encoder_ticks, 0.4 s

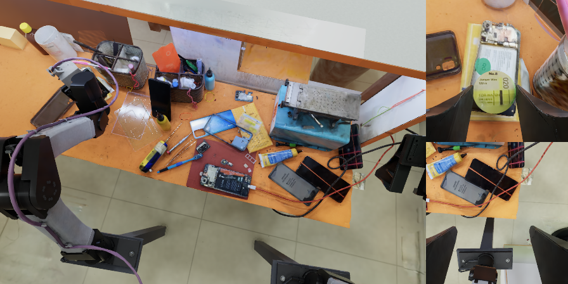R joints -12 84 111 -86 -6 -9, 275 -356 327, 51 0 -86, -1 -100 0, 87. L joints 10 117 62 29 -36 -20, 490 485 71, 62 70 -35, 76 -64 6, 48. Camera 154 1 774, 28 4 -96, 15 -99 0
1917,3007,3311,1065,1984,1942,87,2157,3379,2754,2383,1635,1826,48

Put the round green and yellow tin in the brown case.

1917,3007,3311,1065,1984,1942,87,2233,3389,2770,2385,1647,1836,33
